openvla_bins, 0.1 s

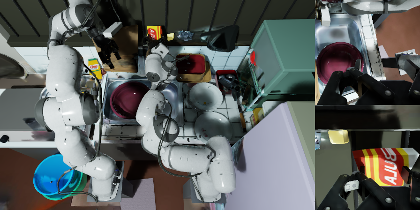R -14 -425 1171, 2 -84 55, -100 -2 1, 72. L -215 -216 1015, 39 73 56, -24 67 -71, 89. Camera 1369, -1 -48 -88

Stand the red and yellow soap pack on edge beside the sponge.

128 128 128 128 128 128 92 128 128 128 128 128 128 255
